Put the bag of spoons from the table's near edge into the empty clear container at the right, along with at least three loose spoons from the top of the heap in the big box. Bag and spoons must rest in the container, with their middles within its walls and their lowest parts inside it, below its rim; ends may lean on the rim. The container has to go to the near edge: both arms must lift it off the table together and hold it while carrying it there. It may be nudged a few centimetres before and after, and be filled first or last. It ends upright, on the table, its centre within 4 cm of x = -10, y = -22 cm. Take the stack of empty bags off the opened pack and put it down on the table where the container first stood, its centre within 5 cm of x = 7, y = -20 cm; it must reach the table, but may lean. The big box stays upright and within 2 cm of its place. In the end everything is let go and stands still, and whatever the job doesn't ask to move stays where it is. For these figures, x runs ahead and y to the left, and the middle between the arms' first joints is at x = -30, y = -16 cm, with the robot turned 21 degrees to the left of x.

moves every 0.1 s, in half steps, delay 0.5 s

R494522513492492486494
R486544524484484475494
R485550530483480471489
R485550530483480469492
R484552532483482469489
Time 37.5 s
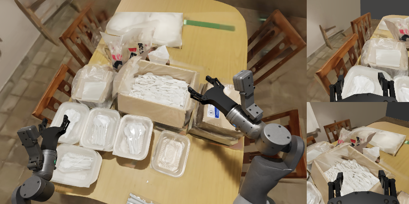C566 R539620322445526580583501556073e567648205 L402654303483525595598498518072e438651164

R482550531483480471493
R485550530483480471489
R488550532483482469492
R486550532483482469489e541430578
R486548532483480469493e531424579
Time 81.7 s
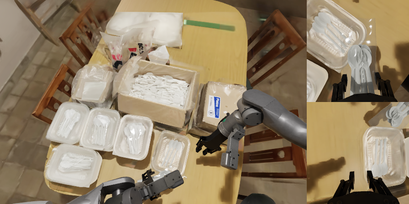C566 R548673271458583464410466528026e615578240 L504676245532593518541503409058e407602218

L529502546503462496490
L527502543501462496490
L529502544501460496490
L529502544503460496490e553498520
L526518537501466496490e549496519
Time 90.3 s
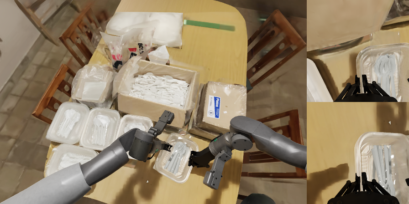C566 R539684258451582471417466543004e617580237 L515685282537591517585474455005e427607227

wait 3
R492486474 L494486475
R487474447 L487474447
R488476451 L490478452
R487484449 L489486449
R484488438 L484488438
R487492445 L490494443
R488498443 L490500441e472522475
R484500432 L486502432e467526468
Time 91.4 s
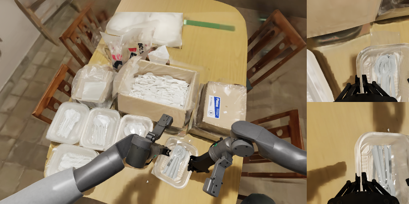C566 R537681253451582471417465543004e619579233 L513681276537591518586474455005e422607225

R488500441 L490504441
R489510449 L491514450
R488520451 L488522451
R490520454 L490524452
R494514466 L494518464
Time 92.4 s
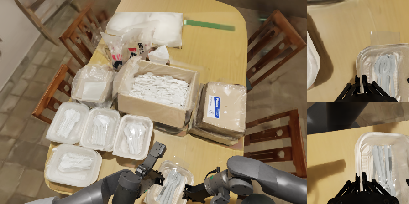C566 R530682228451582472417465543004e622578226 L506682251537591518586474455005e408612214

R501514494 L499518492
R501514494 L499518492
R499514494 L499518492
R501510494 L499514494
R501504496 L499510494
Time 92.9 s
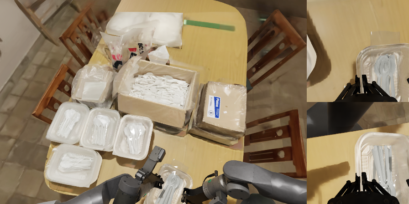C566 R529686226451582471417465543004e621579230 L506686249537591518585474455005e407614212

L499506496
L499506496
L501506496
L501506496
L498504498
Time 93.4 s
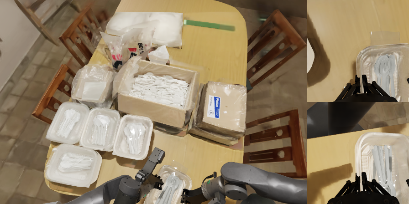C566 R529689225451582471417465543004e620580232 L506689248537591518585474455005e407615212

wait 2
R500500500500500500524 L498502500500500502526
R500498500500500500524 L498500500500500502526
R518468511500500500517 L478454496506494503520
R537440521 L456410494510488504500
R541430534 L447406525514488502500
R541430534 L439424556514488502500
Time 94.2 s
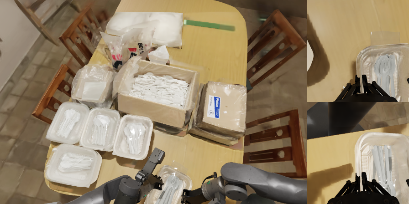C566 R529689224451582471417465543006e620580230 L506689248537591518585474455008e407615211

R535438531 L442448565511488504500
R530448526 L450462562510492504500
R528452523 L455470557508492503500
R529456521 L453474561508490503500
R527458521e501480470 L453478559508492503500
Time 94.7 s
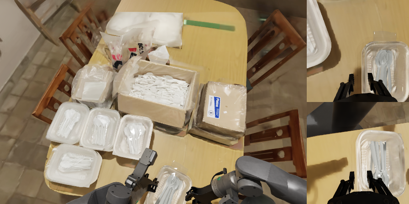C566 R536677227451582470416466543026e624576218 L497676249534591525589478460030e401609209

R527460519e500478476 L453480559508492503500
R521480508 L451484560508492501500
R510496504 L449490560508492501500
L449494560508490503500
L451494558508490503500
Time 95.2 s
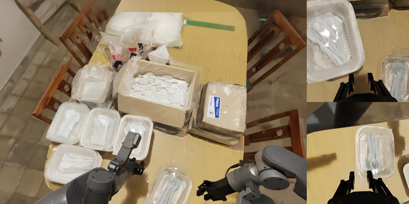C566 R543664233450582471417465543026e627573204 L485668264529590534592483466030e395603207

L449494558508492503500e499506496
L449494558508492503500e499506496
L451496556506490501500
L451496556506490503500
L449494558506492503500
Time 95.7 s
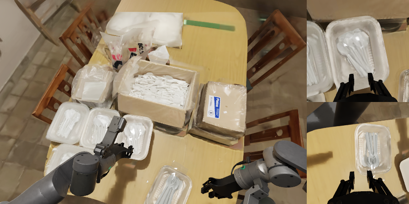C566 R546660234451582471417465543026e627571202 L474666276525588540595487471030e393601206

L451494558508492501500
L449494560508490503500
L451494558506492503500
L453492559508492503500
L449492558508492503500e508506510
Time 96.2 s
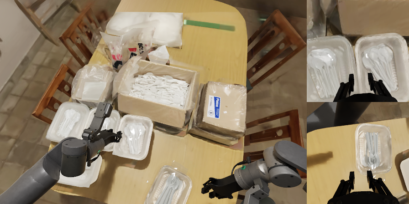C566 R546660234451582471417465543026e627571201 L461666292519586547597491477030e393601205

L453492559508492501500e512506510
L455496557506490501500
L457498559506490501500
L457494561508492501500
L456498563508492503500
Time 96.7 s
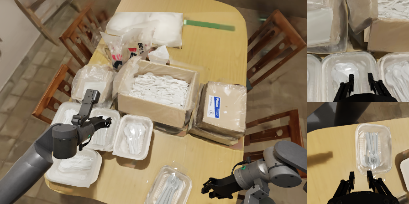C566 R546660234451582471417465543026e627571201 L448665307513583554598495483030e394600207

L460500566508490503500
L464500565506490503500
Re499490506 L469500563506492503500
Re499490506 L475500559506494501500
L481500548506494501500e536506525
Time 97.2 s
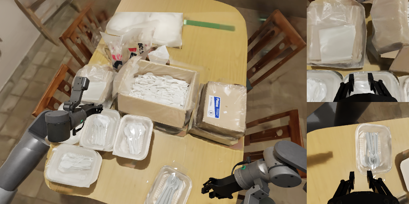C566 R546660234451582471417465543026e627571201 L437665321509580559599497490030e398600212

L483500540504494503500e533506520
L491502531502496500500
L494506523
L495506519
L498506514
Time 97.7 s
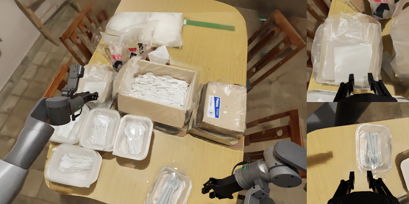C566 R546660234451582471417465543026e626569202 L430666337503577564600500496030e407599220

L496504511502498500500
L496504511
L498506512
L498506512
L499502508
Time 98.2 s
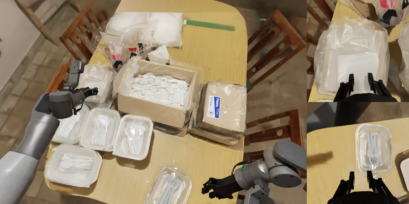C566 R546660234451582471417465543026e626569202 L428669343501576565600500498030e414600224

L497498506
L499496504
L499494504
L499494504
L500494502
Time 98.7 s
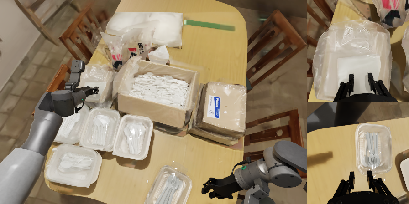C566 R546660234451582471417465543026e626569202 L427671345501576565600500498030e417600226

L500496502
hold
hold
hold
hold
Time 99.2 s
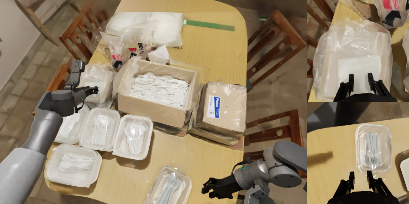C566 R546660234451582471417465543026e626569202 L427671345501576565600500498030e418600226

L502504502
L503510505502498498500
L503512505
L500518500
L500518498
L499514496
L500514498
L500516498
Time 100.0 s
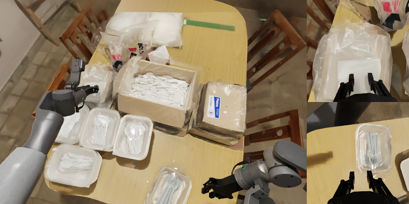C566 R546660234451582471417465543026e626569202 L428670347501575566600500499030e419600226

L501514496
L501516496
L500518498
L500514498
L498514498
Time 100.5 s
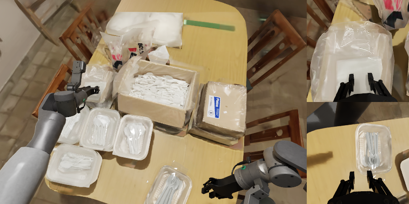C566 R546660234451582471417465543026e626569202 L428673347501575566600500499030e421601227

L499520496
L500500500
L500500500500500500500
hold
L500504498
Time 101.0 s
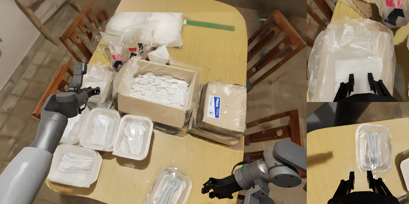C566 R546660234451582471417465543026e626569202 L428675347501575567600500499030e422602227

L500506498500500500482
L500508498500500500482
L500508498498500500476
L500506498498500500486
L500502498500500500495
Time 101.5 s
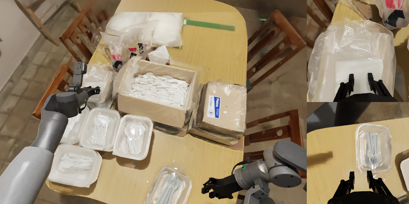C566 R546660234451582471417465543026e626569202 L427675348501574567600500499030e423602227

hold
hold
hold
L501454496
L499406492
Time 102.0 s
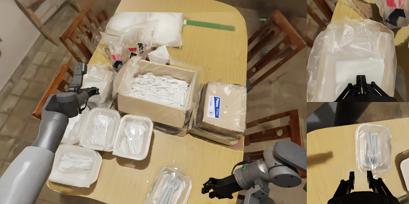C566 R546660234451582471417465543026e626569202 L428676348501574567600499500001e423602227

L502420500
L503468505
hold
hold
hold
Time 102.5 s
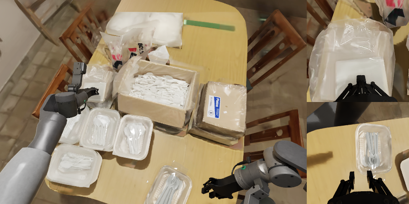C566 R546660234451582471417465543026e626569202 L427672346500575566600499500000e420602226

L499500469500502502500
L498500441
L501504427500504500500
L507502428500506498500
L507502428500506498500
L505502428
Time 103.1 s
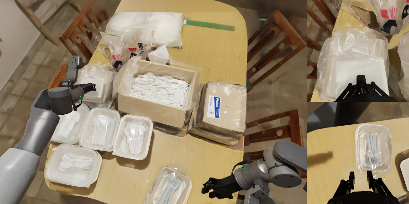C566 R546660234451582471417465543026e626569202 L427665345501574567600500500000e414599224

L512502429500504500500
L520502430500506500500e469524448
L524500433e475524449
L533504437498504498500
L549502444498506500500
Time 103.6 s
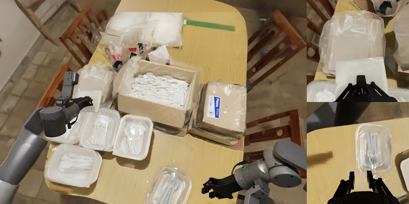C566 R546660234451582471417465543026e626569202 L427665329502574567600500497000e399602212

L552500448
L558500457502504498500
L565500465500506498500
L569502465
L572500472500504500500e521530508
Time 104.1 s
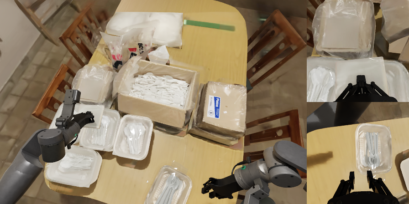C566 R546660234451582471417465543026e626569202 L433666311504575566600500493000e391607199

L574502474500506500500e525532510
L573500476
L573500478500504500500
L575500477
L573502476500504498500
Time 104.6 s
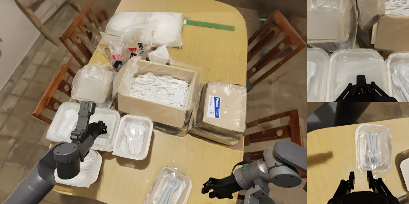C566 R546660234451582471417465543026e626569202 L446666302506575566600500490000e392610197

L573502476500506498500
L573502476
L573500476500504500500
L576500475498506500500
L574502474
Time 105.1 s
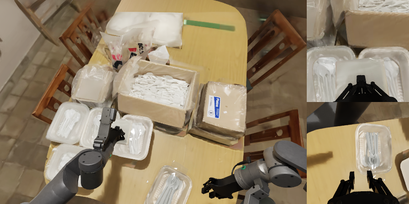C566 R546660234451582471417465543026e626569202 L465666295508575566599501487000e399617202

L571502476500504500500e546526514
L571502476
L571502476498504500500
L571502478
L569504478500504500500
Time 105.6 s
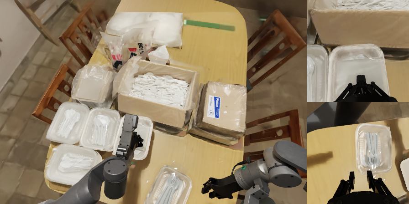C566 R546660234451582471417465543026e626569202 L483666290510575565599501483000e409621207

L571506476
L569506478500504500500
L556528481e536504513
L541552487e526506505
L530556489
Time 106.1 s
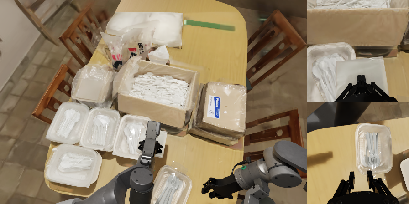C566 R546660234451582471417465543026e626569202 L501667284512576564598501480000e421626212

L518560491
L505562495
L496558497
L496546497
L498528500
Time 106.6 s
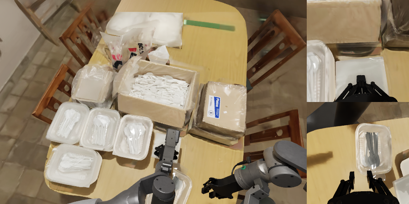C566 R546660234451582471417465543026e626569202 L515673280514575564598501478000e431628214

L498524500
L500522500
L500522498
L502518498e502512486
L502516498e502512486
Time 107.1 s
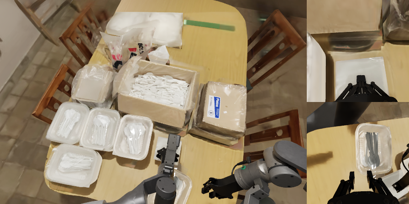C566 R546660234451582471417465543026e626569202 L517686279514575564598501478000e433631212

L501516496
L500514500
L500512500
L500508500
hold
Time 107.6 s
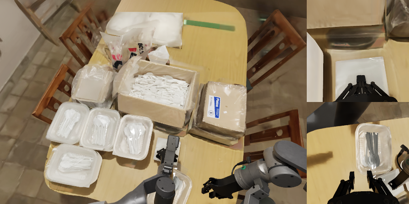C566 R546660234451582471417465543026e626569202 L517691279514575564598501478000e433633210

hold
hold
hold
L502498500500502500530
L500496500500502500530
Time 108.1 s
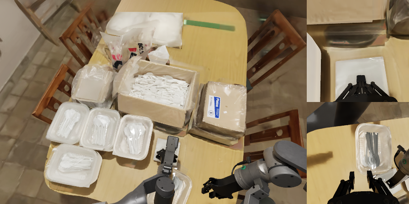C566 R546660234451582471417465543026e626569202 L516694279514576564598501478000e434634209

L492448488500500500523
L483402479500500500506
L485378479
L483380479e475478514
L487392481e457370592
L488404488e458296623
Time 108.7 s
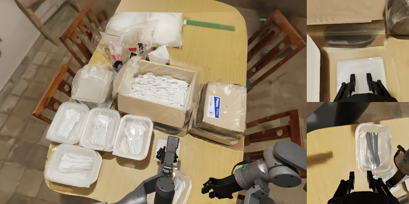C566 R546660234451582471417465543026e626569202 L516693278514576564597501478027e433632210

L478436508509502508500
L490472512507504505500
hold
hold
hold
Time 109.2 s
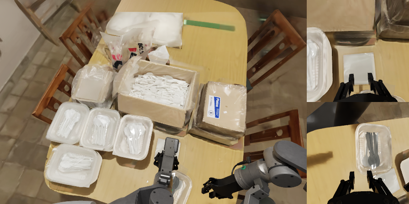C566 R546660234451582471417465543026e626569202 L514667270516578561598497479030e426620219

hold
hold
hold
hold
hold
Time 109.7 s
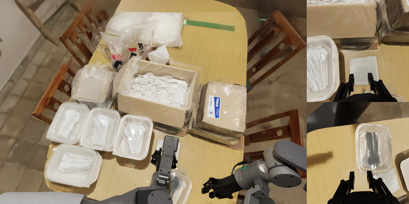C566 R546660234451582471417465543026e626569202 L512662272514576564597500478030e423605227

hold
hold
hold
hold
hold
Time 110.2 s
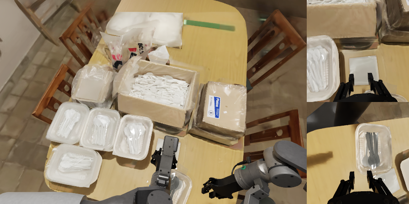C566 R546660234451582471417465543026e626569202 L512662272514576564597500477030e423605227

hold
hold
hold
hold
hold
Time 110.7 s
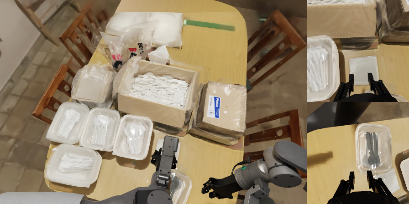C566 R546660234451582471417465543026e626569202 L512662272514576564597500477030e423605227

done
